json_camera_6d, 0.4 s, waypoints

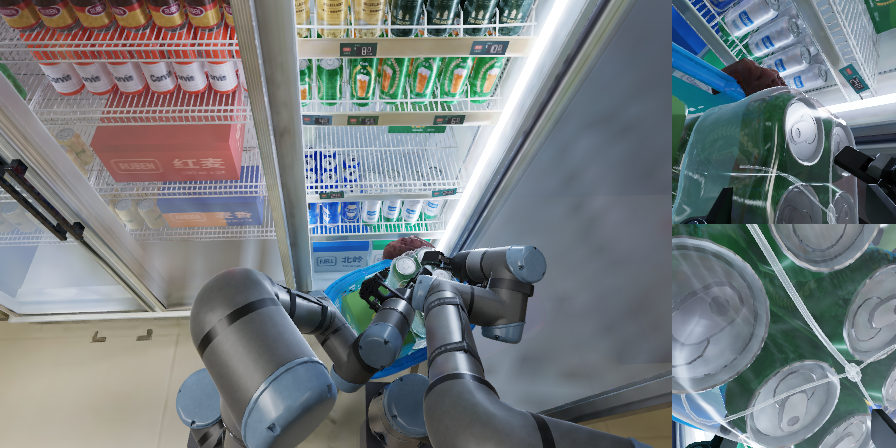R 266 118 1067, -36 13 93, -87 -41 -28, 88. L 198 149 1027, 38 -28 88, 54 -71 -46, 88. Camera 984, 2 -54 -84
{"right": {"position": [0.266, 0.118, 1.067], "rotation": [-0.342, 0.904, -0.256, -0.869, -0.408, -0.280], "gripper": 0.088}, "left": {"position": [0.198, 0.149, 1.027], "rotation": [-0.751, -0.650, 0.120, 0.539, -0.707, -0.458], "gripper": 0.088}}

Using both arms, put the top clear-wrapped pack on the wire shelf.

{"right": {"position": [0.263, 0.107, 1.051], "rotation": [-0.341, 0.895, -0.286, -0.856, -0.422, -0.300], "gripper": 0.088}, "left": {"position": [0.201, 0.137, 1.006], "rotation": [-0.737, -0.666, 0.113, 0.547, -0.687, -0.479], "gripper": 0.087}}
